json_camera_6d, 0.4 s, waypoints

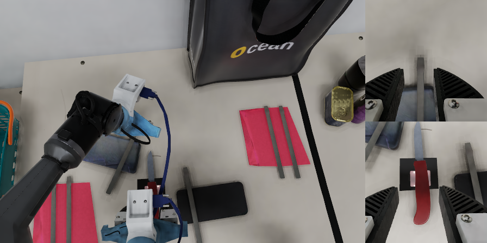R -74 194 646, -2 -21 98, 100 -4 1, 51. L -120 8 714, 9 8 99, 94 33 -11, 35. Camera 733, -1 -33 -94
{"right": {"position": [-0.074, 0.194, 0.646], "rotation": [-0.041, -0.976, -0.213, 0.999, -0.044, 0.009], "gripper": 0.051}, "left": {"position": [-0.120, 0.008, 0.714], "rotation": [0.334, -0.941, 0.050, 0.938, 0.327, -0.113], "gripper": 0.035}}

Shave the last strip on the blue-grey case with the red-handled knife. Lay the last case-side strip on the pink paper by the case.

{"right": {"position": [-0.071, 0.207, 0.689], "rotation": [-0.037, -0.976, -0.213, 0.999, -0.041, 0.017], "gripper": 0.047}, "left": {"position": [-0.116, 0.012, 0.751], "rotation": [0.342, -0.938, 0.044, 0.935, 0.336, -0.113], "gripper": 0.029}}
